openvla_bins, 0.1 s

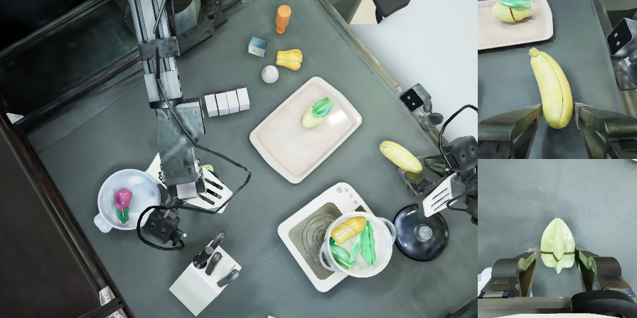R -82 52 728, -1 18 98, 86 50 -8, 45. L 351 16 739, -39 -40 83, 84 -53 14, 33. Camera 758, 0 -21 -98

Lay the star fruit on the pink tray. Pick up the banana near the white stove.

128 126 120 128 127 128 120 128 126 120 128 128 128 74
